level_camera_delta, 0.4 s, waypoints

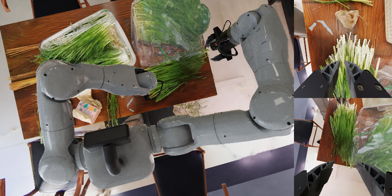R 305 786 236, -24 97 -11, -39 1 92, 59. L -12 946 79, 0 100 0, -25 0 97, 11. Camera 1019, 0 100 2, 100 0 0

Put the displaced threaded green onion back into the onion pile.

R500500500500500500501 L491433500501491500499
